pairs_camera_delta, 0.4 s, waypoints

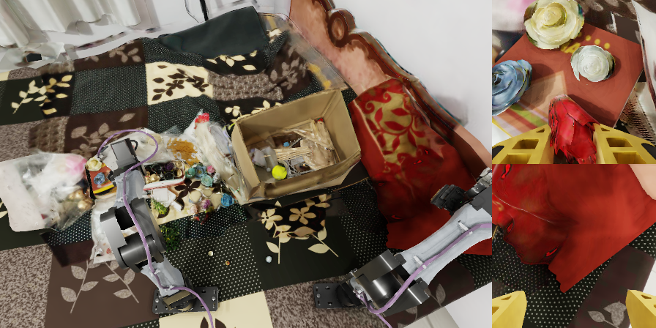R 551 117 735, 37 12 92, 72 59 -37, 69. L -443 30 982, -62 4 79, 52 -72 45, 23. Camera 951, -2 -53 -85

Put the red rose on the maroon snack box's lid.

R: position x=+0 y=+0 z=+0 grip=-1 | L: position x=-3 y=-1 z=-3 rotation rx=+0.5 ry=-1.4 rz=-0.3 grip=-3
